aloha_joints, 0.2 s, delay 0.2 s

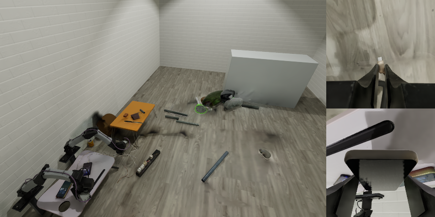R joints 16 142 130 -85 -7 42, 395 -73 320, -16 8 -98, -46 -89 1, 76. L joints 23 149 96 -17 -27 -50, 444 476 139, 11 54 -83, 98 -21 0, 10. Camera 1237 -589 1611, -23 79 -56, 96 28 0
[0.404, 2.594, 1.683, -0.299, -0.471, -0.872, 0.12, 0.272, 2.484, 2.266, -1.490, -0.121, 0.741, 0.88]

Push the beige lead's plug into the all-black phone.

[0.407, 2.508, 1.686, -0.251, -0.488, -0.860, 0.00, 0.270, 2.487, 2.258, -1.482, -0.128, 0.740, 0.69]
